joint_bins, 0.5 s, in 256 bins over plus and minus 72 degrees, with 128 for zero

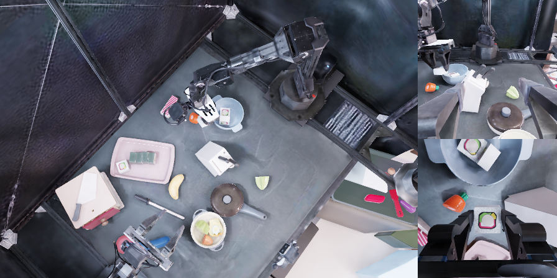R joints -38 4 18 14 66 -25, 175 -154 106, -17 14 -98, -94 29 20, 35. L joints 1 -55 69 -4 -14 -1, 7 173 281, 2 -100 -1, -100 -2 9, 59. Camera -121 151 1301, 19 -21 -96, -75 -66 -1

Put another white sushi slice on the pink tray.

138 148 99 117 136 166 75 128 128 128 128 128 128 255
